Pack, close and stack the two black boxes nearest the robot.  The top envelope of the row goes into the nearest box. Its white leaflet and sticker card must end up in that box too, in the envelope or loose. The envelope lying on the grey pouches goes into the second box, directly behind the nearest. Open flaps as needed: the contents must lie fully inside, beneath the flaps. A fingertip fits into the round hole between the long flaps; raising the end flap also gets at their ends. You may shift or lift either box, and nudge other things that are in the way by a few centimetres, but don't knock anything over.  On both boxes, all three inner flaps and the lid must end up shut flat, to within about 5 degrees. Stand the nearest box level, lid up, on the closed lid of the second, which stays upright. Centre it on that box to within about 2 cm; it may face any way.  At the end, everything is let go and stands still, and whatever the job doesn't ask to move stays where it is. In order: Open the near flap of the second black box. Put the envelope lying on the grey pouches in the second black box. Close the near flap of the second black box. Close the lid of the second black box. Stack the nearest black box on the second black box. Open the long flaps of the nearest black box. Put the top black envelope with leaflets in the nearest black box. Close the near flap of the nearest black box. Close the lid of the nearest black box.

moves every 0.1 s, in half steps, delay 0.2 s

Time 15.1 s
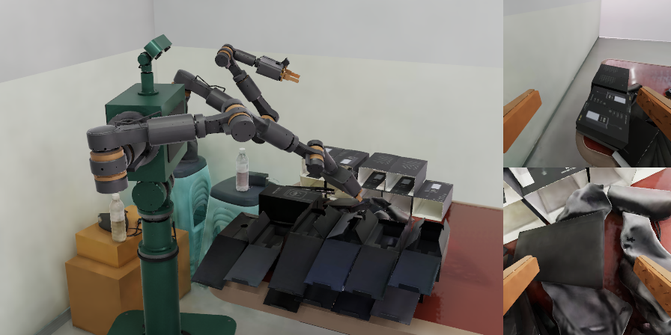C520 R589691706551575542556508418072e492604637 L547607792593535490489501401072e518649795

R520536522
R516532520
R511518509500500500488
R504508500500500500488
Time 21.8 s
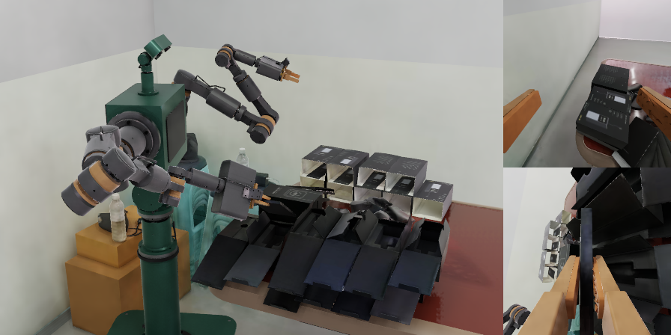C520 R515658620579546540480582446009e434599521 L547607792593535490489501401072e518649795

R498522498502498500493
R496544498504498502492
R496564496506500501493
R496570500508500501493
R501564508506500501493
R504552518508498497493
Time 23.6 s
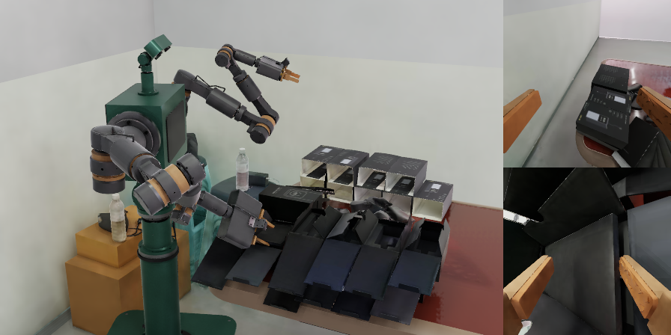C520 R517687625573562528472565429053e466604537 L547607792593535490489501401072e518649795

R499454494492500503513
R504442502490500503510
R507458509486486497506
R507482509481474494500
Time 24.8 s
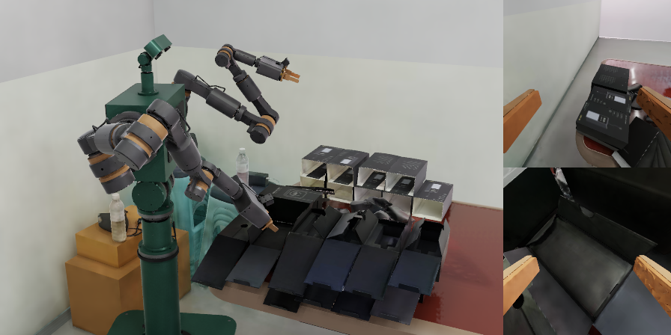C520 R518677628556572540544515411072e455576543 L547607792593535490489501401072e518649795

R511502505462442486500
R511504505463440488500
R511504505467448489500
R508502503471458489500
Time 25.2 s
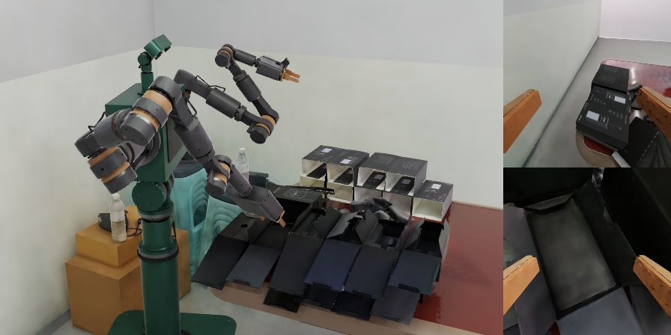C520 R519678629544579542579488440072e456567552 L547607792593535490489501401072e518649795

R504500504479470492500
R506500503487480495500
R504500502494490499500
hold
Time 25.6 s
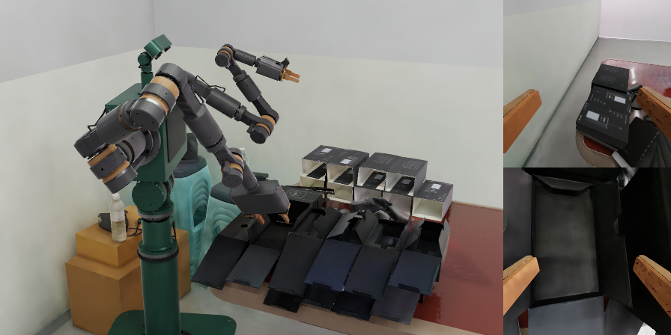C520 R521679630539583539590475463072e458563559 L547607792593535490489501401072e518649795

hold
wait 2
R514510497
R527522493500496500500
R521532494
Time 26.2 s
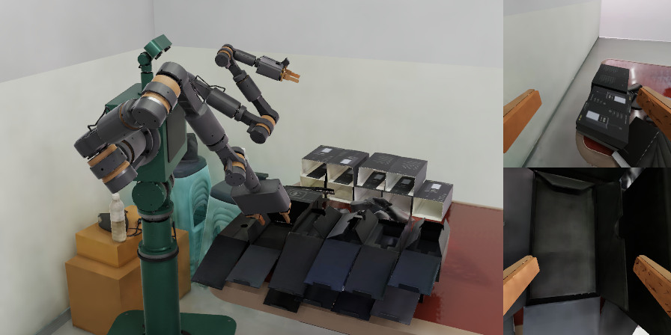C520 R522679630538584539590475465072e460564559 L547607792593535490489501401072e518649795

R512536497
R496526502
R488516503
R481502508503504506487
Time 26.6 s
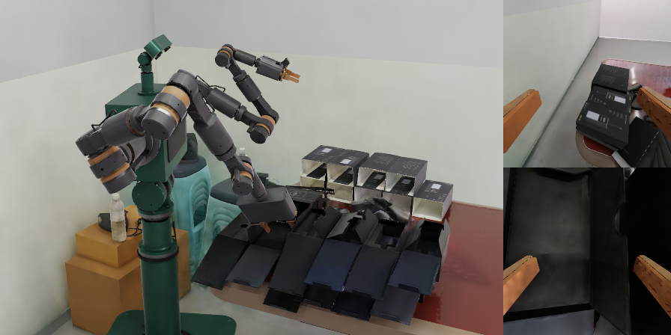C520 R525686629537584539591475466072e464568558 L547607792593535490489501401072e518649795

R473494511503508510487
R471500513506512516482
R471512515510514521486
R479526512510516523487
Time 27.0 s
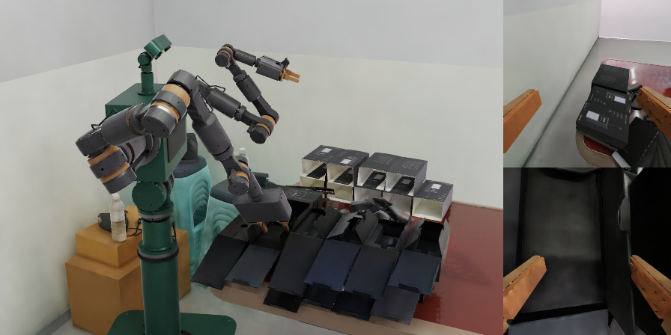C520 R520686631534585540590482460054e464568559 L547607792593535490489501401072e518649795

R487536507510516521491
R492530503507510513495
R496522500505506510500
R500490498502504504500
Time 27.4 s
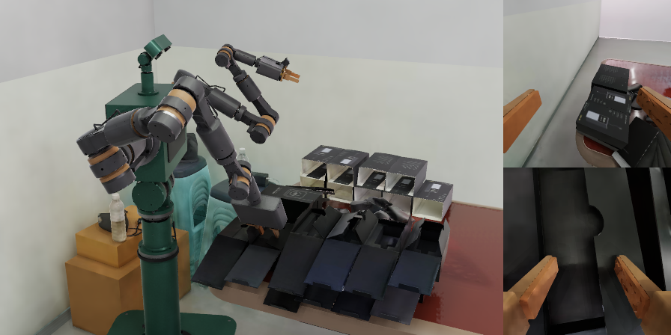C520 R516692633525587543587498451042e467570559 L547607792593535490489501401072e518649795

R502460500
R504440500
R504434500
R486450503
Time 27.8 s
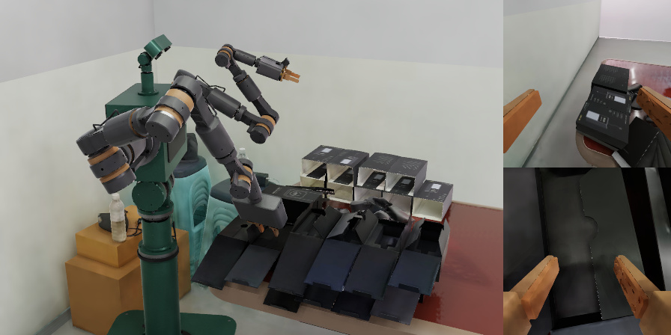C520 R516685633525587543586501450041e464568559 L547607792593535490489501401072e518649795

R469468507
R453484511
R449490509
R464514506
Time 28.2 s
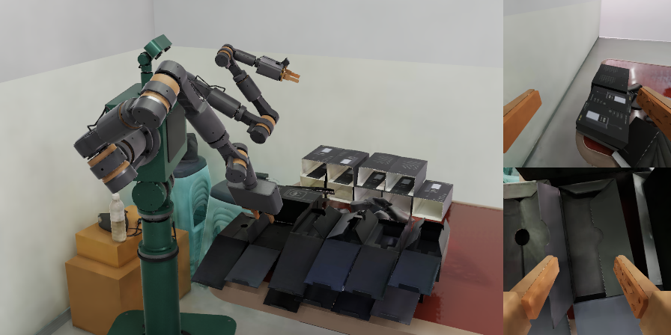C520 R510678635525587543586501449041e458562560 L547607792593535490489501401072e518649795

R484534504
R496536500
R506530497
R521514492
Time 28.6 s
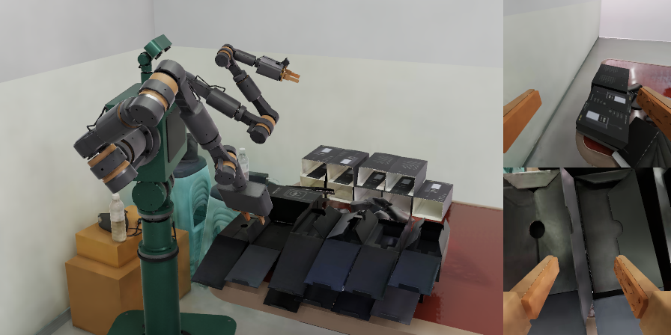C520 R506682636525587543586501449041e458562560 L547607792593535490489501401072e518649795

R535500486
R539496486
R537500486500498498500
R535510486498496496500
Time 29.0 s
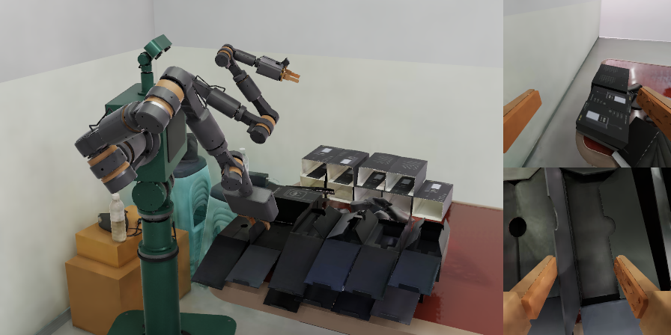C520 R512684633525587543586500450041e461566558 L547607792593535490489501401072e518649795

R535520488e521514506
R527532491498498498500e524522504
R517540492
R510534495
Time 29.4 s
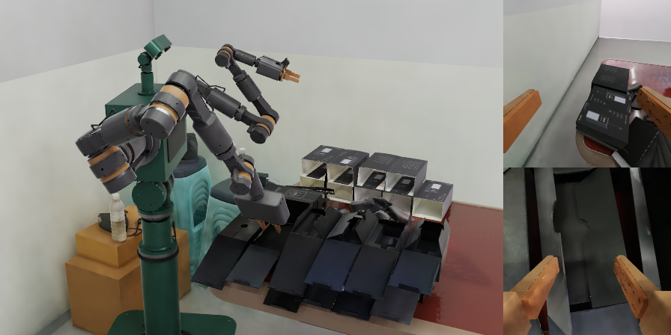C520 R519687631526587543587498452041e464569558 L547607792593535490489501401072e518649795

R502524498
R495492494502502502493
R491464493502502502493
R493458491502504502491
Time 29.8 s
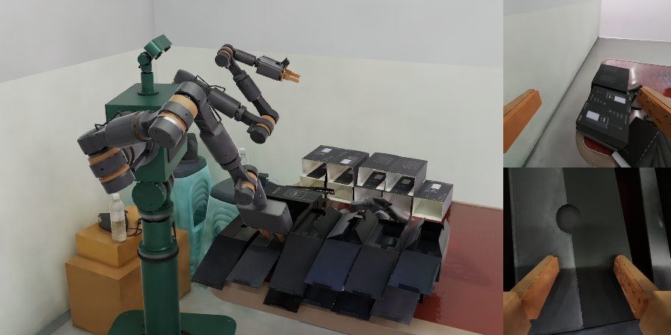C520 R520691630525587543587498451038e466572557 L547607792593535490489501401072e518649795

R491460493502504504493
R496478496
R500494500
hold
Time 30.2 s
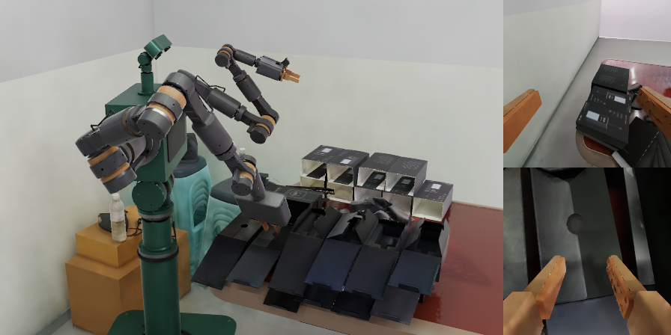C520 R518684629525587543587501450030e461568556 L547607792593535490489501401072e518649795

hold
R492502479504498498500
R484504457508496497500
R473506428514496495491
R464508407517494492491
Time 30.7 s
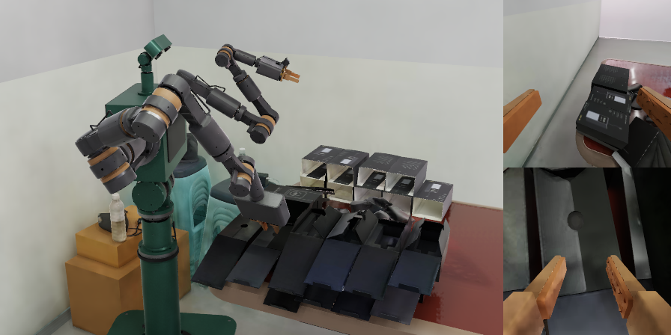C520 R517684624525585546587501451030e455572548 L547607792593535490489501401072e518649795

R461510393519494492489
R460510387519494492492
R458512386519494492491
R458512386519494490493
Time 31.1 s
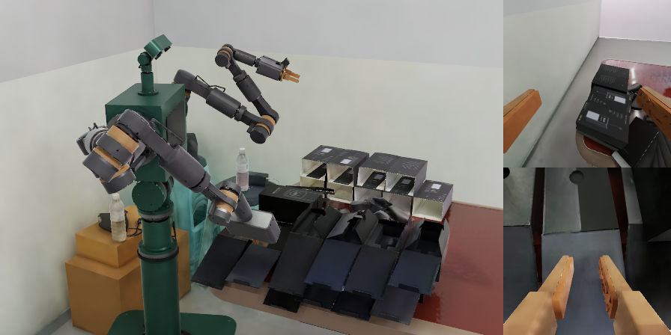C520 R508686603526577559591501458016e435585528 L547607792593535490489501401072e518649795

R460512387519494492494
R461512391519494492500e440530484
R469518415515496492494
R480522438512496495500
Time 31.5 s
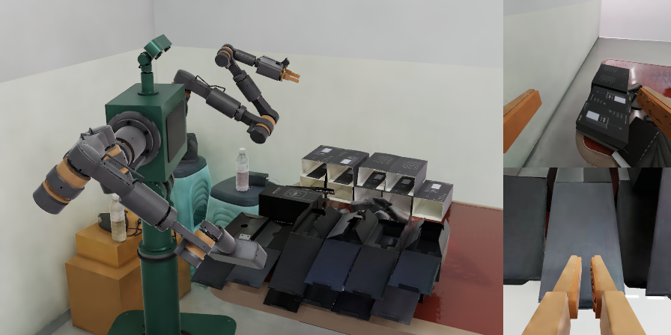C520 R499688580526565571594501465005e418597519 L547607792593535490489501401072e518649795

R486546465516498494500
R494568484519502494500
R494572499518500498500
R499568506516500496500
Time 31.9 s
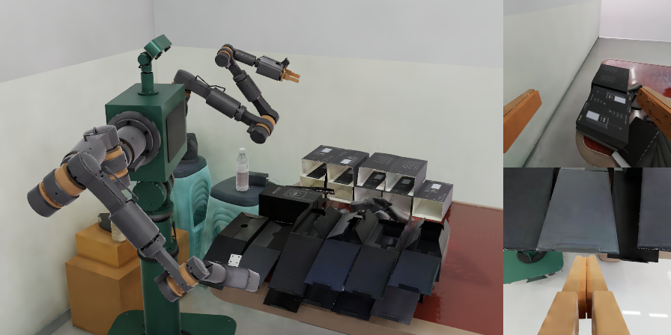C520 R496696572530554579594499465000e421601519 L547607792593535490489501401072e518649795

R507546525512500497500
R510526543508500499500
R515506545506498497500
R510500539506498499500
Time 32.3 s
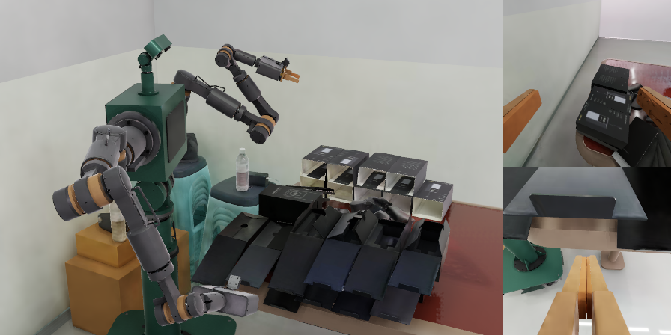C520 R498705576531545583594500465000e432606519 L547607792593535490489501401072e518649795

R506472519
R500448502498500500500
R504416500494502501500
R505394508492500501500
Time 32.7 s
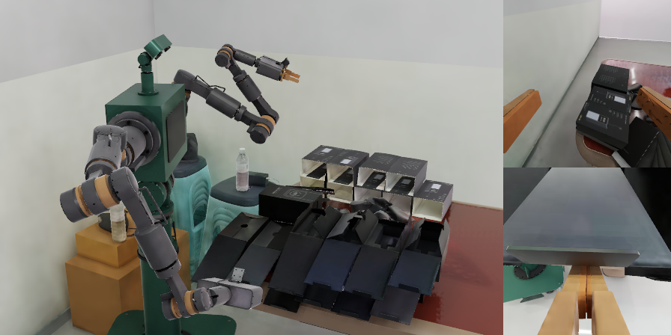C520 R499700581530544585594501466000e431605519 L547607792593535490489501401072e518649795

R515380527490500501500
R520378540490502501500
R526386562490502499500
R532396577488502499500
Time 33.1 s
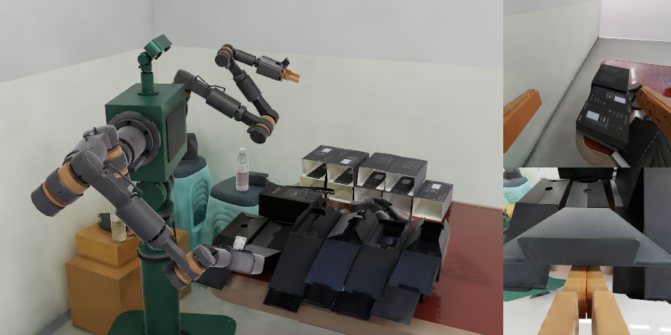C520 R501678586529551581594502465000e418597519 L547607792593535490489501401072e518649795

R534416595488502501500
R537432603486504503500
R538456613484504506500
R542474620484504504500
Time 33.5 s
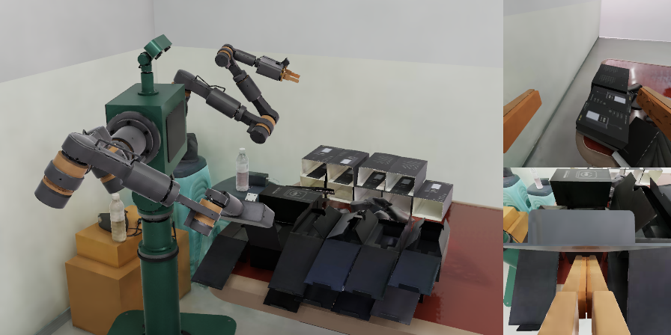C520 R508660605530559575592502461000e421588524 L547607792593535490489501401072e518649795

R539504623484504506500
R536524621485504508500
R534550613485502508500
R533566605484502506500e625478600
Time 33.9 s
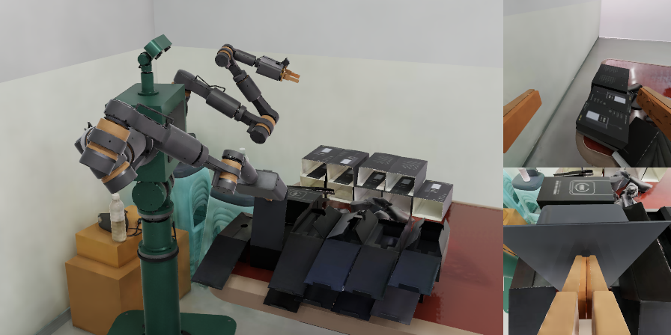C520 R518659629532569566590501456000e442575537 L547607792593535490489501401072e518649795

R525584588487504507500
R520596574489504507500
R513590551491504507500
R506578536492504505500
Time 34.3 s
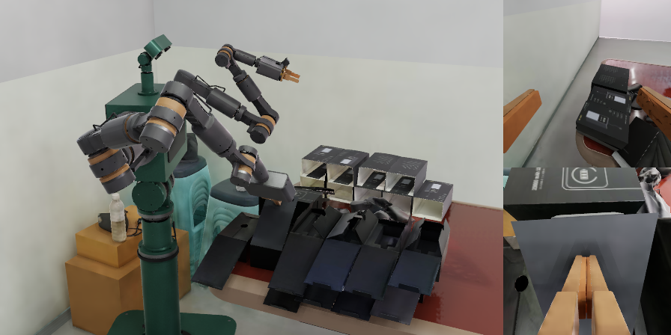C520 R525676648531576557588500453000e465574554 L547607792593535490489501401072e518649795

R504558520494504505500
R501546512496502504500
R501536506
R498530504496500502500
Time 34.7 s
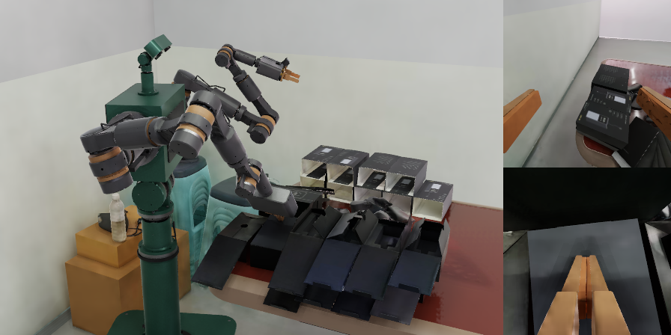C520 R526688653530579553587501451000e477579562 L547607792593535490489501401072e518649795

R500516502
R500504500
hold
hold
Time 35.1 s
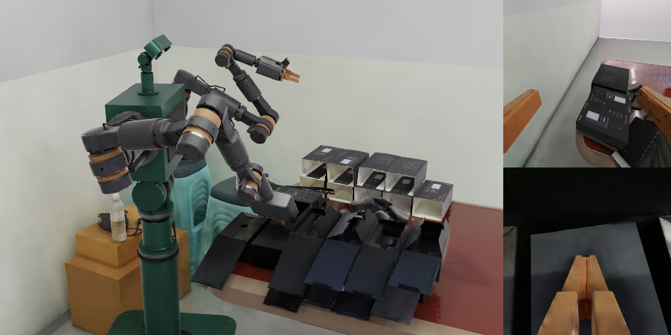C520 R526692654529580552587500450000e479581564 L547607792593535490489501401072e518649795

R498484496500502500514
R495466492500502500506
R478452482500500500507
R465444471500500498505
R448456479504496498515
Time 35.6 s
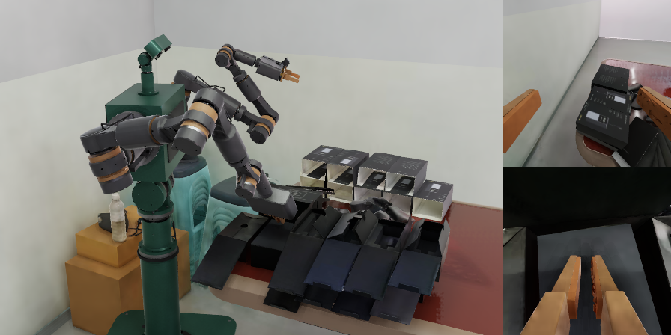C520 R524686652529581552587501450008e475577563 L547607792593535490489501401072e518649795

R433468493508492499511
R406482506512490499519
R387488516514488499514
R389494519514488501519
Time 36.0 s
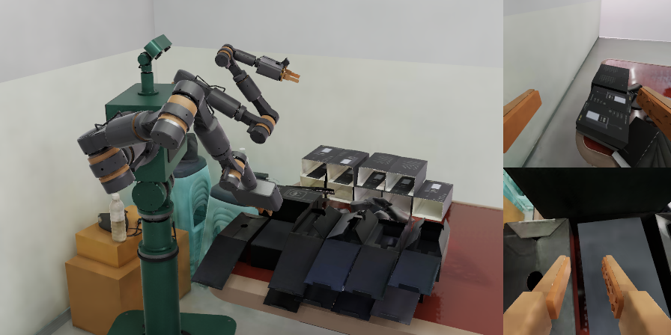C520 R509679650528577557589501455031e466575554 L547607792593535490489501401072e518649795

R403496516514488499512
R437508512510492501508
R469518509504496502500
R493530509
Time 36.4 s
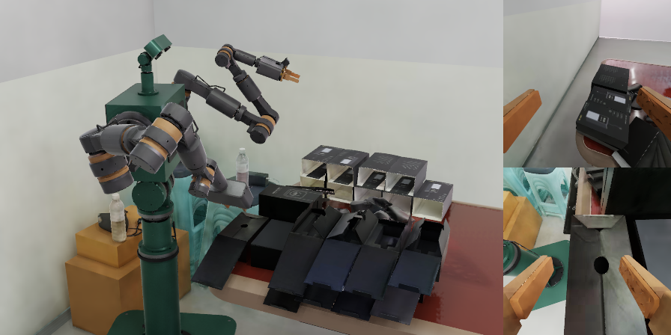C520 R489679654523571566592505462051e462583543 L547607792593535490489501401072e518649795

R505538508
R506524503
R500506502
hold
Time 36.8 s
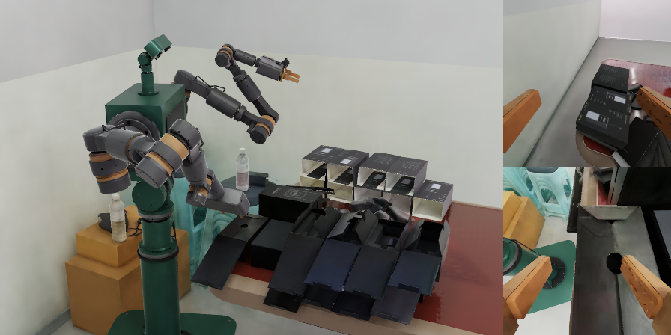C520 R489685655522571567593506463052e466590542 L547607792593535490489501401072e518649795

hold
R505514506
R509528513
R507532513
R505530512
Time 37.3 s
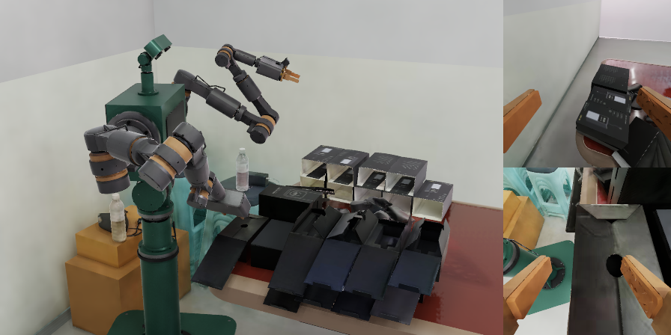C520 R490687656522571567593505463052e468593543 L547607792593535490489501401072e518649795

R503526506
R500524502
R500514500500502500495
R498504500502502500495
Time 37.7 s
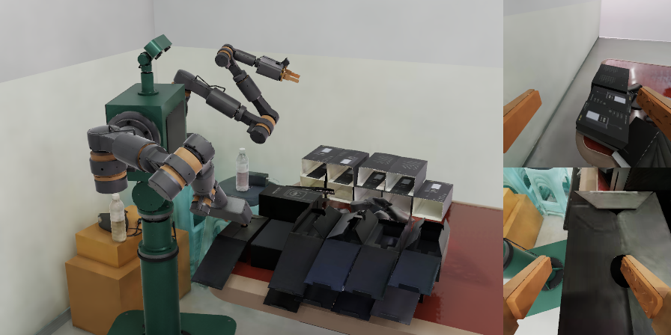C520 R491693658522571567593505463052e472599544 L547607792593535490489501401072e518649795

R498500500502500500489
R500500500500500500489
R500500500500500500489
R500500500500500500489
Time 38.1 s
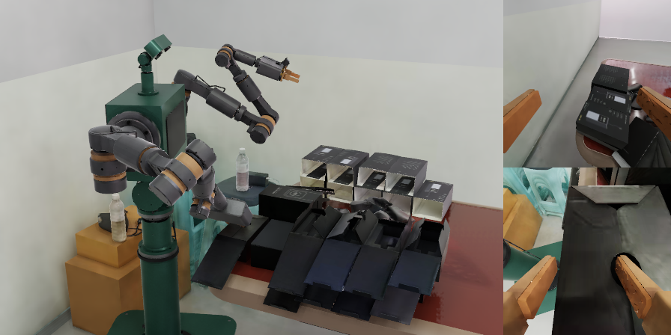C520 R491693658523571567593505463040e473601543 L547607792593535490489501401072e518649795

R502500500500500500489
R502500500500500500495
R500500500500500500495
R498488496500500500495
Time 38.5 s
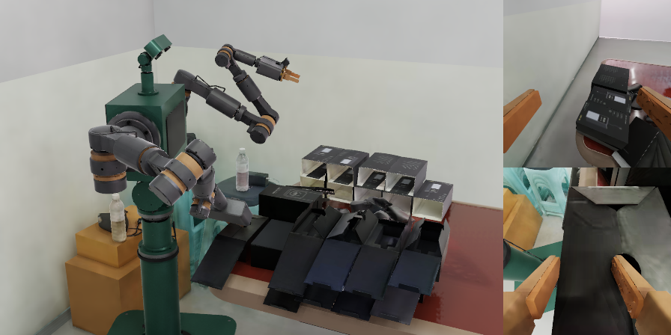C520 R491693658523571567593505463038e472601543 L547607792593535490489501401072e518649795

R495476494500500500505
R495472494
R497474494
R500486496
